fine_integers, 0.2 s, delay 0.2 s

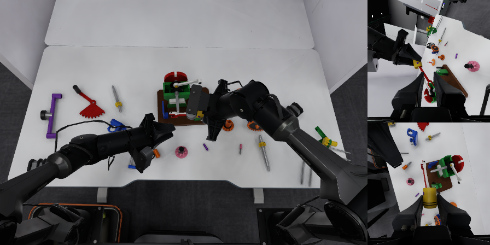R 293 -68 218, 27 30 -92, 95 -21 22, 32. L 241 37 208, 36 -87 -34, -31 23 -92, 22. Camera -1 3 849, 39 -1 -92, 1 -100 2
29330,-6826,21831,-23155,-19437,-6308,3155,24071,3651,20800,-7189,23730,-17351,2162

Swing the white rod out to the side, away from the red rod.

34138,-9948,22232,-21917,-21093,-6997,0,25174,4342,22735,-7153,22909,-17779,2186
